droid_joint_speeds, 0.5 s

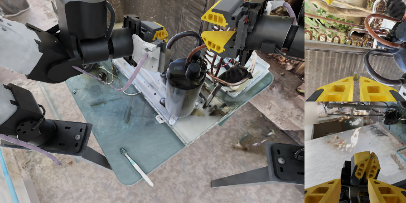R joints 40 62 18 28 -23 93, 212 -47 463, 43 86 -25, -26 -15 -95, 30. L joints -45 75 15 41 8 76, 232 46 411, 56 -76 -33, -42 8 -90, 5. Camera -89 7 722, 44 12 -89, 13 -99 -7

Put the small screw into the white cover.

[0.26, 0.08, 0.02, 0.13, 0.31, 0.16, 0.68, -0.10, -0.05, 0.06, -0.03, -0.06, 0.01, 0.98]
